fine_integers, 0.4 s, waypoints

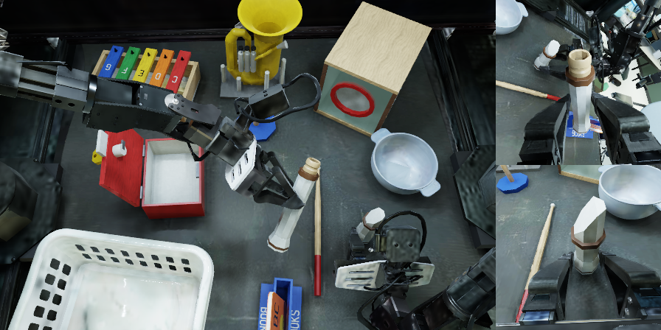R -63 -186 37, 88 3 -47, 1 -100 -4, 31. L -57 -51 186, -38 -80 -46, -75 -3 66, 24. Camera -296 21 770, 45 -1 -89, -2 -100 -1
-6348,-18624,3710,-26543,202,-15993,3091,-5694,-5051,18582,17144,-11297,1816,2397

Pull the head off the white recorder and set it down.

-6201,-19104,3537,-26416,49,-16259,0,-5693,-5052,18583,17151,-11274,1802,0
